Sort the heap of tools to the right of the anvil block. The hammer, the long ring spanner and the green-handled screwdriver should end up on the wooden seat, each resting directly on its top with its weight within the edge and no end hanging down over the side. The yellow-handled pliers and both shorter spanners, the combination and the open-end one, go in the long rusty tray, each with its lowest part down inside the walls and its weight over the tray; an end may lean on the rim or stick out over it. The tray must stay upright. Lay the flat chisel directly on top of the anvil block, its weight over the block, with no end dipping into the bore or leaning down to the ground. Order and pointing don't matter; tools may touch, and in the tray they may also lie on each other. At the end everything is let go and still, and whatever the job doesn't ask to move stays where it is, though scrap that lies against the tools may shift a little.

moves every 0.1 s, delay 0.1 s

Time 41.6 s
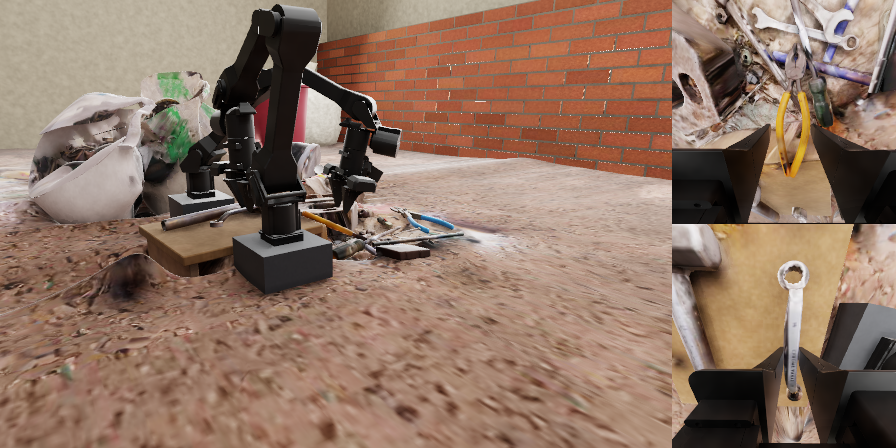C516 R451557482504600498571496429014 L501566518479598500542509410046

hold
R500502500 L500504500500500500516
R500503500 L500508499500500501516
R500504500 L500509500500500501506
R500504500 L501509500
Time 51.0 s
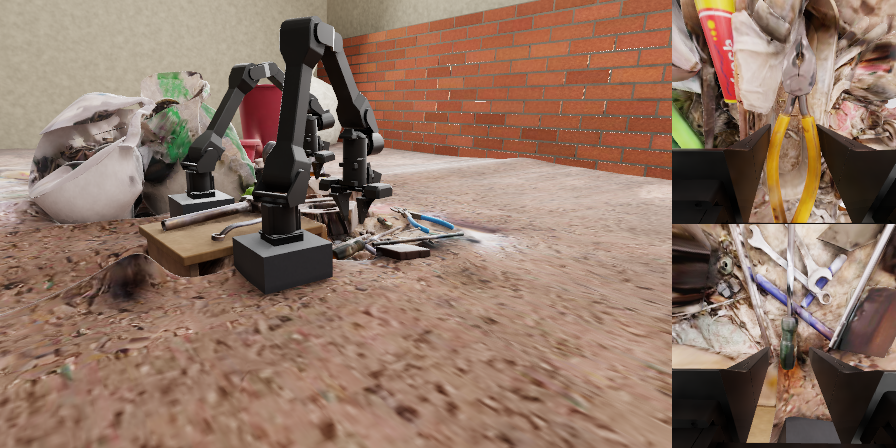C516 R511572508500600496575497434045 L475565631502599513576507435045

R501501500
hold
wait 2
R500504500 L500503500
R500508500 L500506500
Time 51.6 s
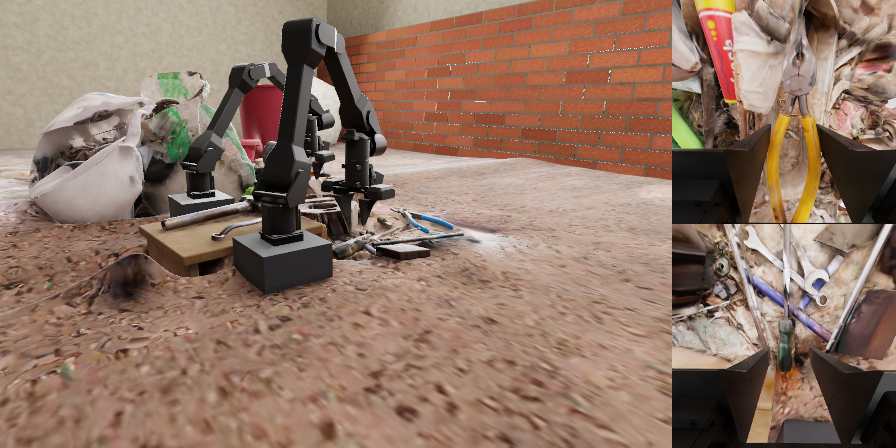C516 R511573509500600496575498434045 L475565631502599513576507435045

R500510500 L500509501
R499507500 L499507500
R500506500 L500506500
R499509499 L500508500
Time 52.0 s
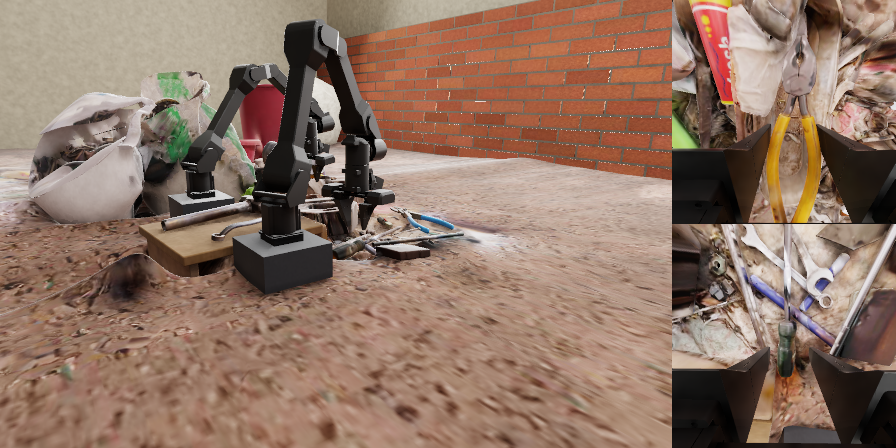C516 R511576509500600496576498435045 L475567631502599513576507435045

R499510500 L500509501
R499506500 L499507500
R499507500 L499507500
R500509500 L500508500
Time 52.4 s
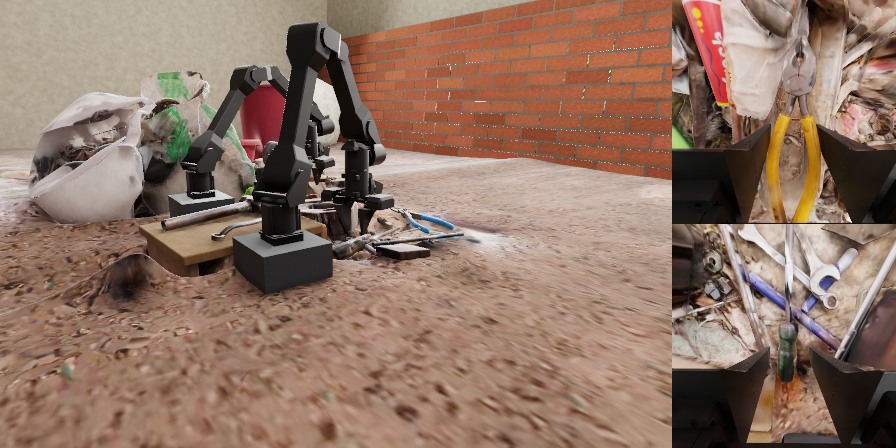C516 R511579509500600496576498435045 L475570632502599514576507435045

R499511499 L500509500
R499506499 L500506500
R500506499 L499506500
R500507500 L500507500
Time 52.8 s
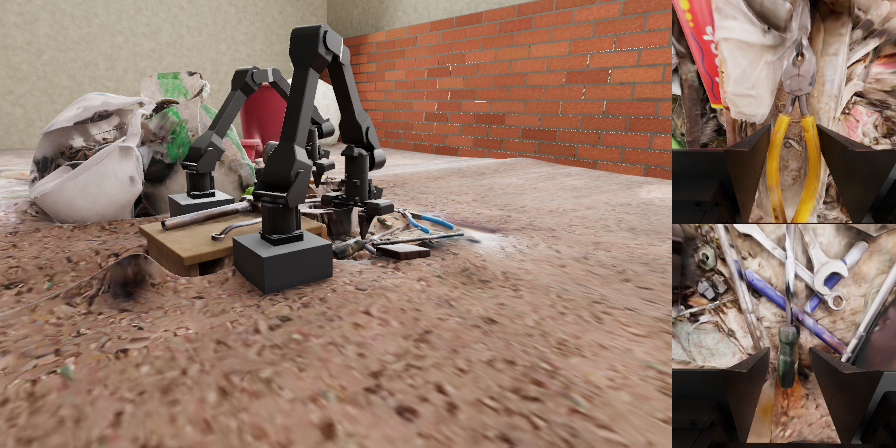C516 R511582509500600496576498435045 L475573632502599514576507435045

R499508500 L499508500
R499507500 L500507500
R499507499 L500506500
R500506499 L500506500
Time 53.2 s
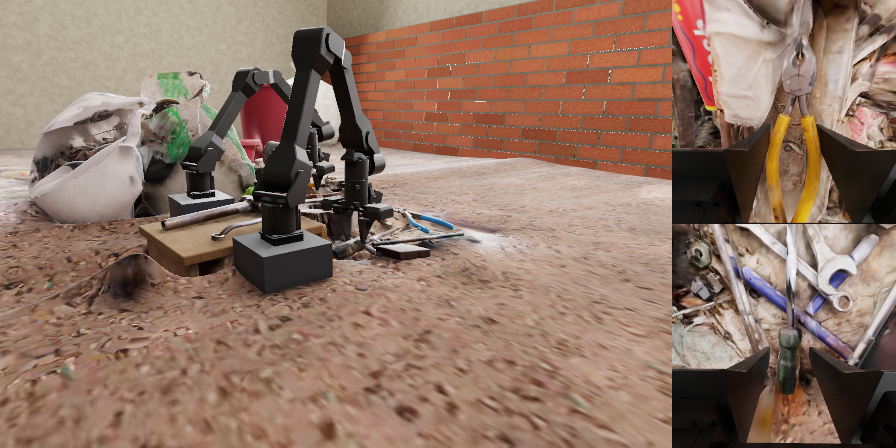C516 R510584509500600496576498435045 L475575632502599514576507435045

R500506499 L499505499
R500505500 L499506499
R499505499 L499505499
R499505499 L500505500
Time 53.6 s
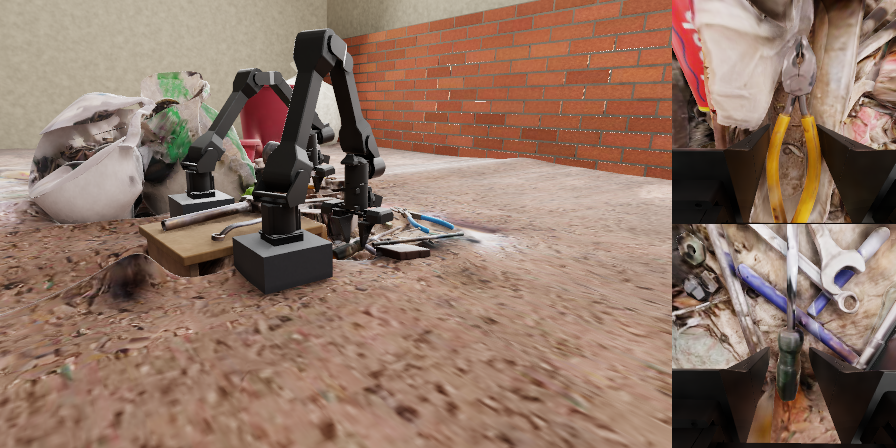C516 R510586509500600496576498435045 L475577632502599513576507435045

R500503499 L500503500
R500503499 L500503499
R500504499 L500504499
R500505499 L499505500
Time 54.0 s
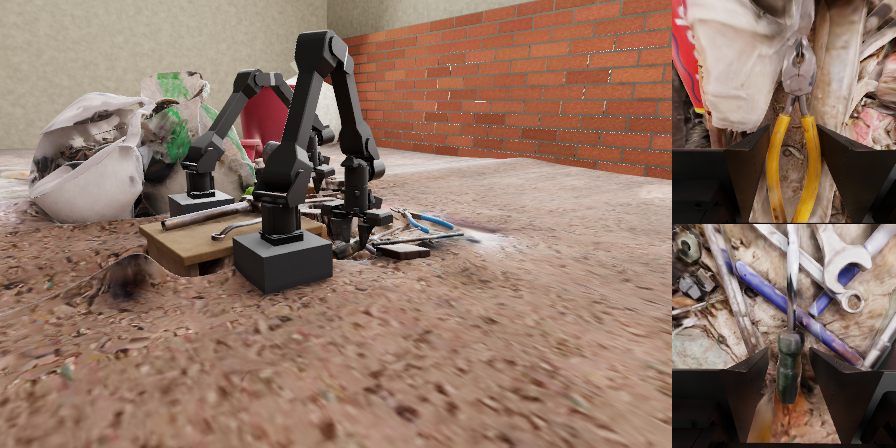C516 R510588509500600496576498435045 L475578632502599513576507435045

R499505500 L499505500
R499505500 L499505499
R499505499 L499505500
R500504499 L500504500
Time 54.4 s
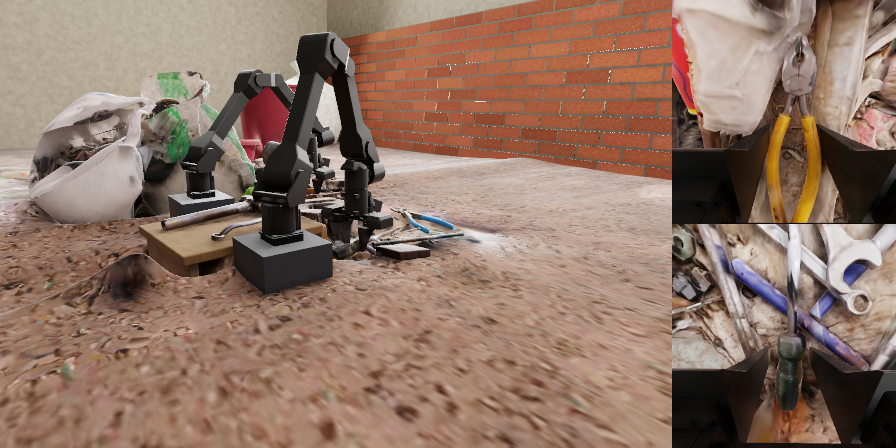C516 R510590509500600496576498435045 L475580632502599513576507435045

R500502499 L500503500
hold
hold
hold
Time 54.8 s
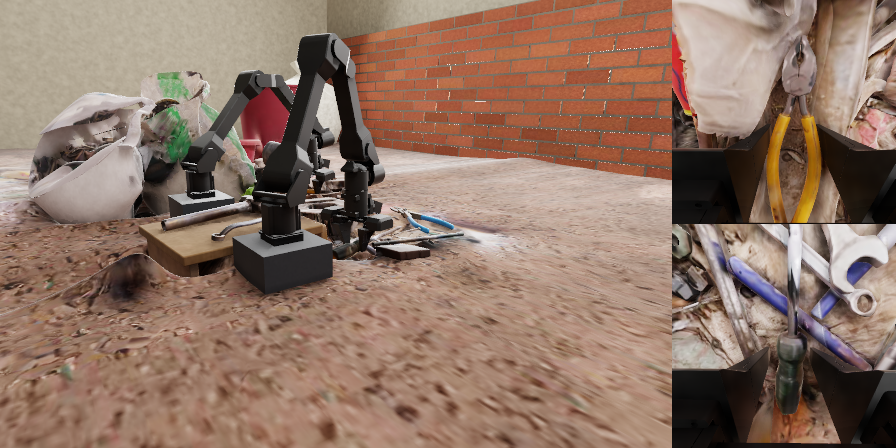C516 R510590509500600496576498435045 L475580632502599513576507435045

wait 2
R500500500500500500460 L499500499500500501514
R500500499500500500460 L500499500500500500510
R500500500500500500471 L500499500500500500510
R499501499500500500473
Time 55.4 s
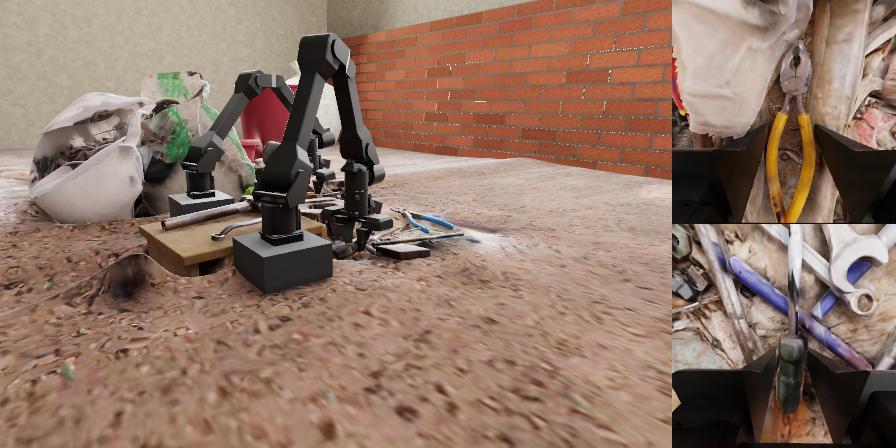C516 R510590509500600497576498435028 L476580631503599513576506435054

R499500500500500500473 L499499502
R500500500500500500473
hold
hold
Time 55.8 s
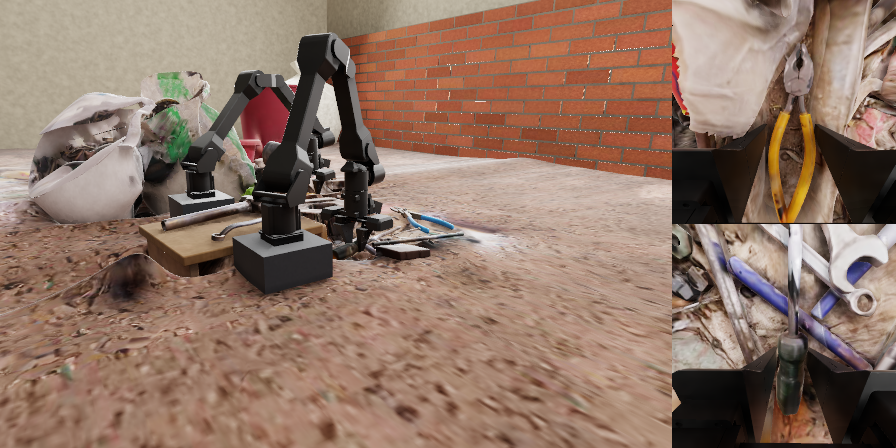C516 R510590509500600497576498435028 L476580631503599513576506435054

R500479500 L499487500
R500459500 L499474500
R500448501 L501466500
R500448500 L504466497
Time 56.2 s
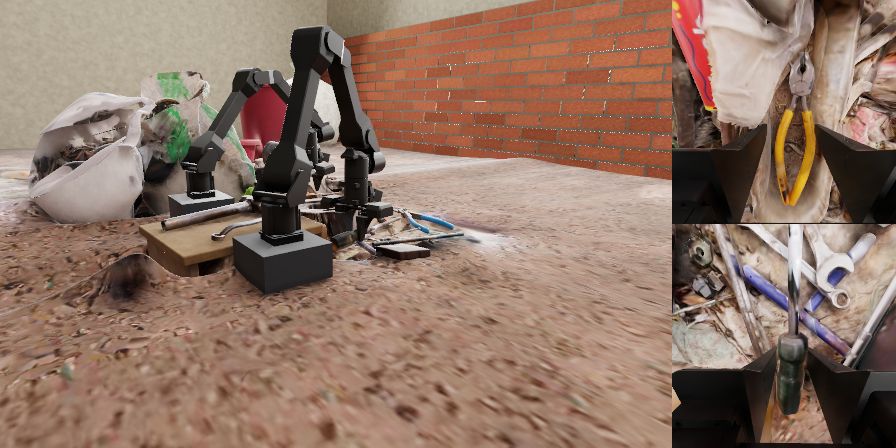C516 R510578509500600496576498435028 L475571633502599514576508436055

R495448500 L506467493499506500500
R490449500 L507467492499511500500
R482452499 L509467490499513500500
R478453500 L512467489499513500500
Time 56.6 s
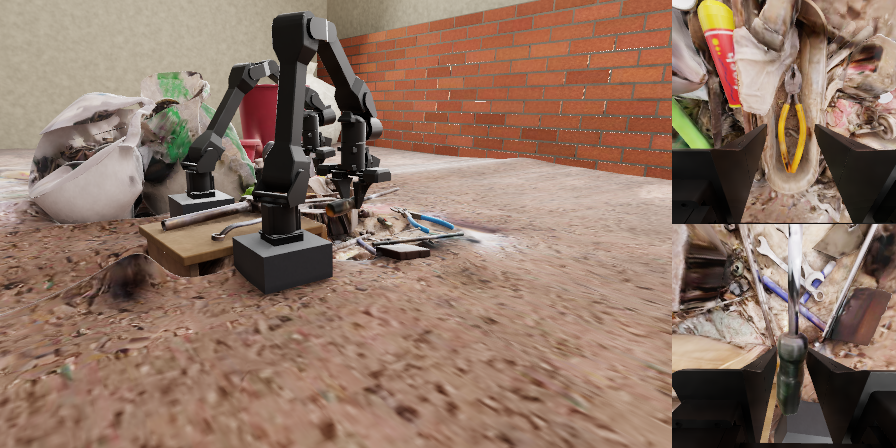C516 R507560509500600496576498435028 L477560631502599514570508429055

R486471501 L509480492499508500500
R496490501 L504494496
L501502497
L501502497
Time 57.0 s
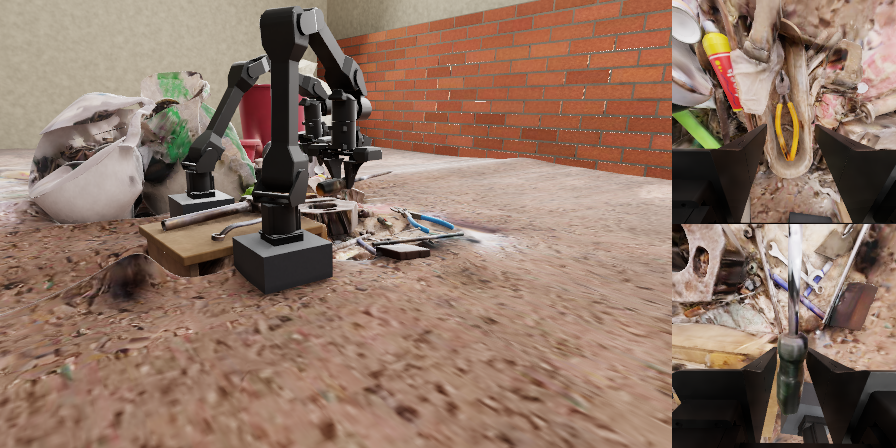C516 R503550509500600496575497434028 L479553629504599513563508423055

L501502497
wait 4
R498500501
R491500503
R482501506500501501490
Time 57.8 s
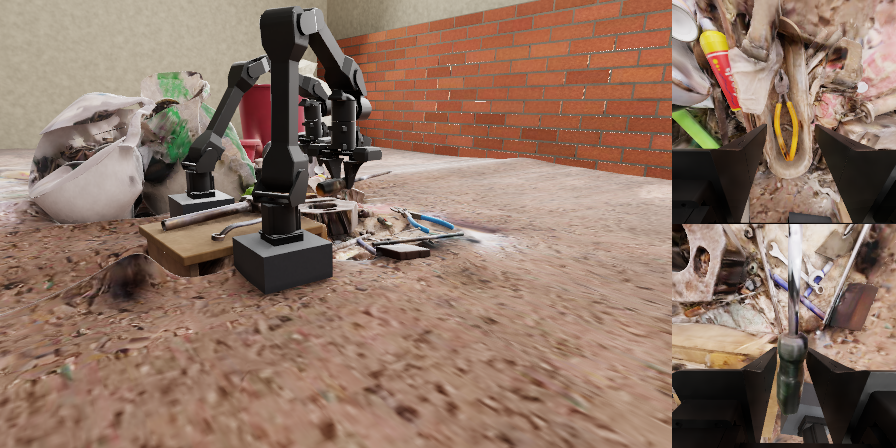C516 R502550509500600496576497435028 L479553629504599512563507423055

R472502508
R464503508500502501490
R456504507
R450504504500502501490
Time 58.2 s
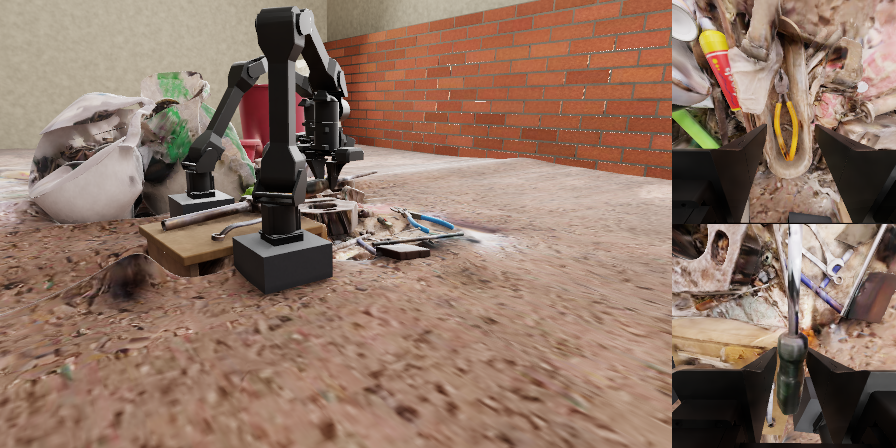C516 R488551512500600496575497433028 L479553629504599512563507423055

R446504500500502502490
R443505495500503502490
R441506490499503502490
R442505484499503502490
